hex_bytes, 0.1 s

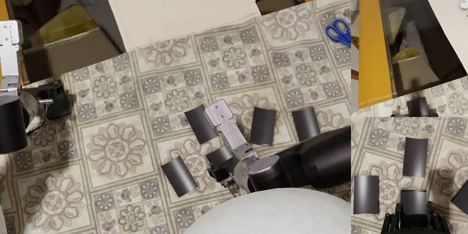R 105 1044 235, -20 91 37, 87 0 49, 47. L -285 981 375, -6 82 57, 100 0 9, 69. Camera 1080, 0 95 30, 100 0 0

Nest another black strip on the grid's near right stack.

8007FF8068048007F0242800800800800800800025
